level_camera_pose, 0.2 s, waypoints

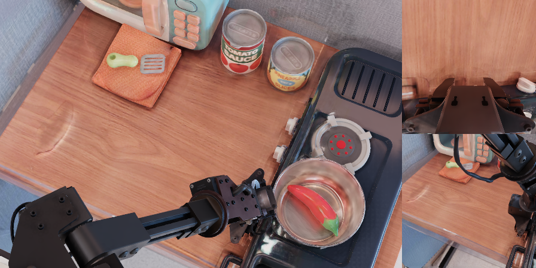R 66 827 245, 10 96 27, 36 -29 89, 36. Camera 854, 0 92 39, 100 0 0
R516707311510596527536471589036

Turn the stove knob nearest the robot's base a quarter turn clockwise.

R512705313509597525537474589046
